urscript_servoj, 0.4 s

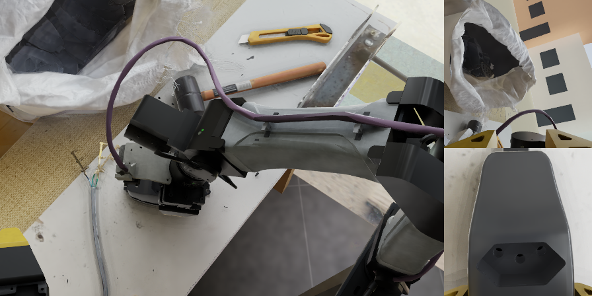R joints 13 97 57 -33 -5 -19, 339 -139 33, 28 15 -95, 54 -84 3, 52. L joints -15 71 44 21 27 -68, 369 55 271, 74 -66 -11, -14 -31 94, 27. Camera 144 0 751, 22 -30 -93, -81 -59 0
servoj([0.2222, 1.6885, 0.9984, -0.5703, -0.0877, -0.3373]) # right
rq_move(115) # right
servoj([-0.2567, 1.2472, 0.7714, 0.3598, 0.4731, -1.1826]) # left
rq_move(181) # left

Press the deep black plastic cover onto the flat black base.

servoj([0.2235, 1.7211, 0.9972, -0.5798, -0.0854, -0.3396]) # right
rq_move(224) # right
rq_move(179) # left
